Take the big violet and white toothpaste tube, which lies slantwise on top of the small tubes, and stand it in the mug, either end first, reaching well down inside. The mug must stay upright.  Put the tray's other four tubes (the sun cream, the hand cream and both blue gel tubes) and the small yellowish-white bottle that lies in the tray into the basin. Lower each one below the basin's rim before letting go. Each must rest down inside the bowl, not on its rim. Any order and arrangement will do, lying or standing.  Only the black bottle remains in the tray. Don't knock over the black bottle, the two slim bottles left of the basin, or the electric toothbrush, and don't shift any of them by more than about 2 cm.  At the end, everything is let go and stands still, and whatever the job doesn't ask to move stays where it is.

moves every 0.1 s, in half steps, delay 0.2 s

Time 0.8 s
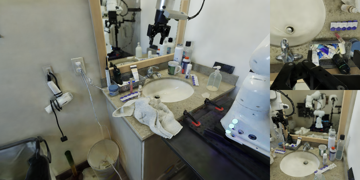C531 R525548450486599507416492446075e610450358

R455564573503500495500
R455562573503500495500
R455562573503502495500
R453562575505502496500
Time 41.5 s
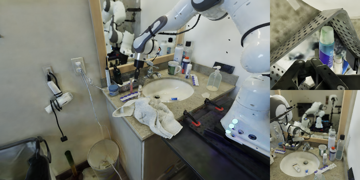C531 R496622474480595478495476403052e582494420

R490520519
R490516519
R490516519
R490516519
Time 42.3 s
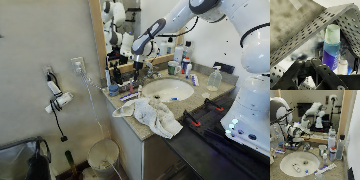C531 R494625476480596480496479402052e580497420

R503498503
R503496500
R502496499
R502498496
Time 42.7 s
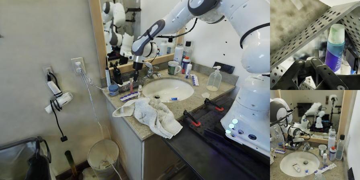C531 R494625477480596481496479402052e579497420

R502498496
R502498496
R502498496
R502498496
R502498496
R502498496497500500460
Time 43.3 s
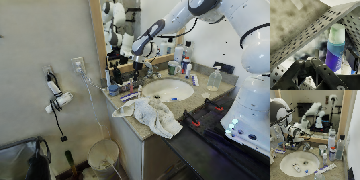C531 R494625477480596481495479402052e579497420

R502498496498500501460
R502498496498498501460
R502498496498498501462
R502498496498498501467
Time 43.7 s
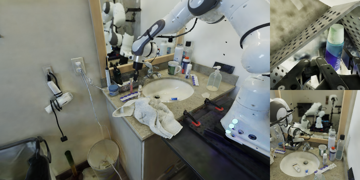C531 R494625477480596481495479402034e579497420

R502498496498498501467
R502498496498498501468
R502498496
R503498497
hold
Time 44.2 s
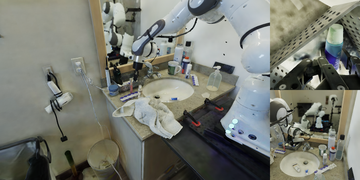C531 R494625476480596480495479402033e579497420

hold
R507476502
R512454505
R518424506
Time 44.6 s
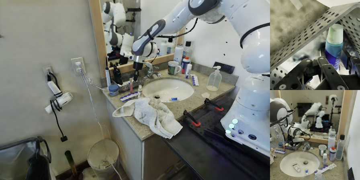C531 R495625476480596480496479402033e580497420

R524400503
R527382498
R530372492
R525406489
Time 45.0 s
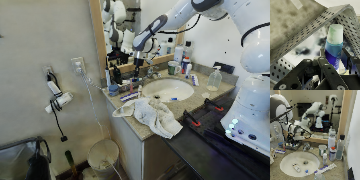C531 R497614478480596480496479402033e583492419

R516442488
R508476488
R501496489
R499500493
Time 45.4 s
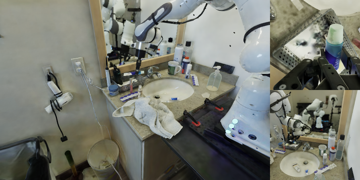C531 R500603478481596481497480402033e586484415

R497496497
R496494501
R498494504
R500494506
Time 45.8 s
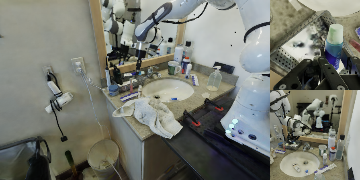C531 R500603476481596479496478403033e586484415

R501496504
R501498504
hold
hold
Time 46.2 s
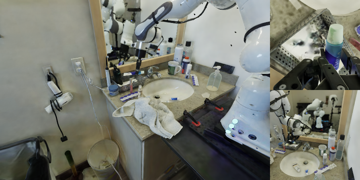C531 R499602477480596479496478402033e586483415

hold
hold
hold
hold
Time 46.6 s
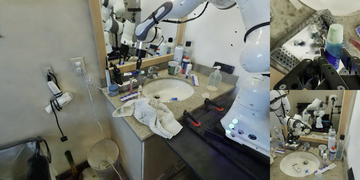C531 R500602477480596480496479402033e586482414

hold
R529480509506492489490
R562458520516482478490
R592438526522474470490
R607426526525470465490
R613422527525468462490
R616426527524468461490
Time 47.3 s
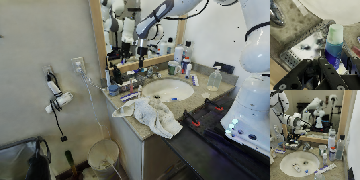C531 R509596481490599487504488401033e587478410

R611432531524468461490
R609438535524468461490
R601444537524468463490
R594448538522470465490
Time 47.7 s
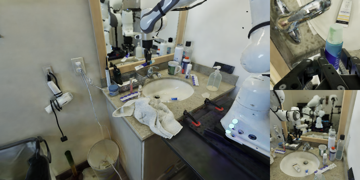C531 R526584488511599503521500402033e589470403

R575460528518476472490
R572462531518476472490
R573462535519476470490
R562468531516478473490
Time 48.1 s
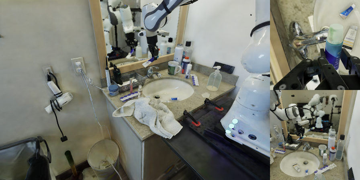C531 R536578493521597513532506405033e591466398

R564466537518478472490
R566466543521474469490
R554474538517480474490
R555476542520476475490
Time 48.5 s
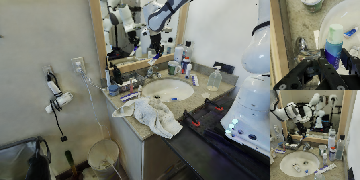C531 R546573498531592525543509410033e592464396

R559476550522474473490
R547482542519478479490
R551486546519476476490
R553486555522472473490
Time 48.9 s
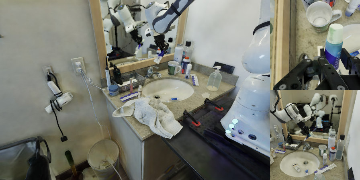C531 R556569505540584537555511417033e593463394

R538488544519478479490
R542492548520476477490
R546492556523474475490
R555496566528470471490
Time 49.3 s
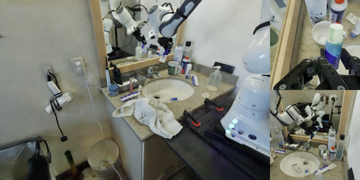C531 R563568511543577547565510424033e594462394

R559500571529470469490
R553504568529472472490
R541508563526474475490
R527512559523478480490
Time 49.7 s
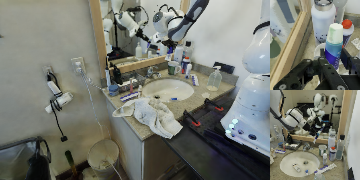C531 R575567520546562563577506437033e596462394

R507512544516486488490
R501512541515488493490
R497510539515488493490
R498510541515488493490
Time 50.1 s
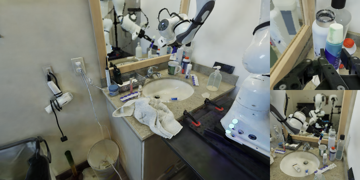C531 R581567526546553572583503445033e596463396

R499512538513490494490
R497514537512490495490
R496512535512490495490
R495512534513490497490
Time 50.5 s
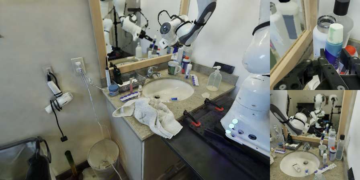C531 R584567528545548575586501449033e596464397

R495512534511492498490
R491512532510494499490
R487512527508494501490
R483512526507496502490
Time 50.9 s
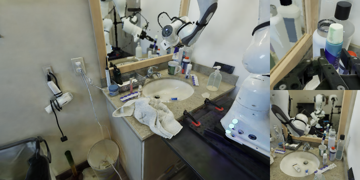C531 R586567530544545577587499451033e596464398

R481510524507496502490
R481510524507496502490
R481510524507496502490
R483510523505498503490
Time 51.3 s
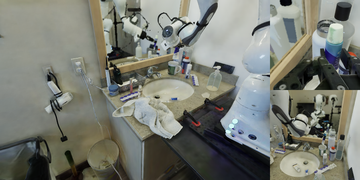C531 R586567530544544578587499451033e596465398

R486508517
R491504513
R495500507
hold
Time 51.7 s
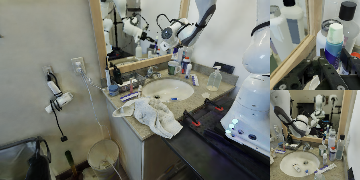C531 R584568533543543579588501452033e595466400

hold
R502498496
R500498494
R502498496
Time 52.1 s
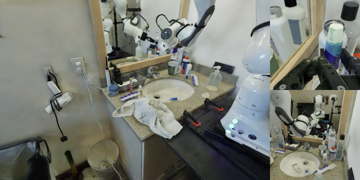C531 R583569533542543580588502452033e594467402

R502498496
R503498495
R503498495
R505498496
R505498496
R505528496499500498490
R505558496
R505568496499500496490
R503586500
R502590506
R501574510
R499566514
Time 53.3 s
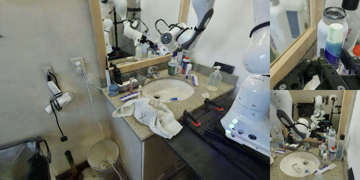C531 R584579531542544579588500453033e593470404

R496554517
R494546518
R496538517
R496534517
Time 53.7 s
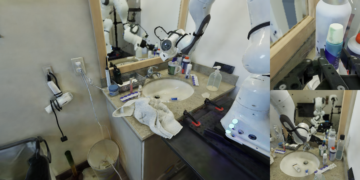C531 R584588531542545579588500453033e591474408

R496528517
R496526517
R495524515506500498490
R496524514506500498490
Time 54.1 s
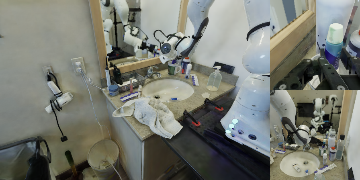C531 R584593531542545579588500453033e590476410

R496524514
R496518514
R496512514505502496490
R496506514505502496490
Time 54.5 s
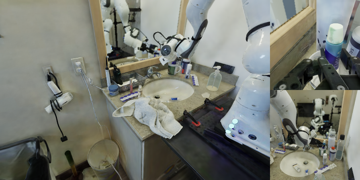C531 R584595531542545579588501453033e590478411

R496504514
R498504513
R498506510
R497506508
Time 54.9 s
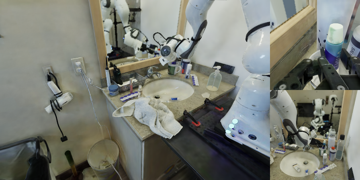C531 R584595532542544579588501453033e589478412

R497506505
R495502504
R500500503
hold
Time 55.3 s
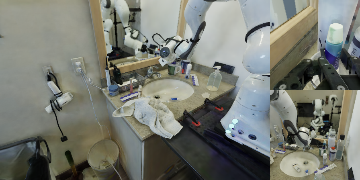C531 R583597533543543580588500452033e589480413

R504496499
R504498499
R506498498
R503498497
R502498496
